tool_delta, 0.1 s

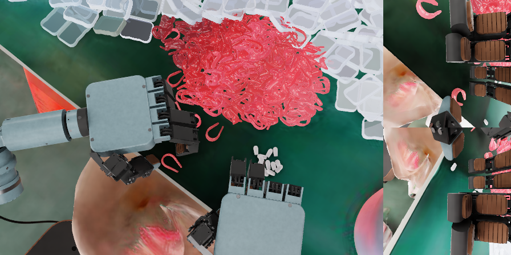R 69 723 139, -7 99 13, -56 7 -82, 27, tips -73 -77 104, -74 -112 111, -52 -124 110, -14 -82 62, 5 -92 53. L -30 739 220, 17 98 -8, 86 -11 50, 33, tips -74 79 104, -74 120 110, -52 133 110, -12 82 62, 8 92 53. Camera 756, 1 94 33, 100 -1 0

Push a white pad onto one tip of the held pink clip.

R502500502499499500503t500500500m500500500r500500499l500500499 L501500502500500500502t501500499i500500500m500500500r500500499l500500500
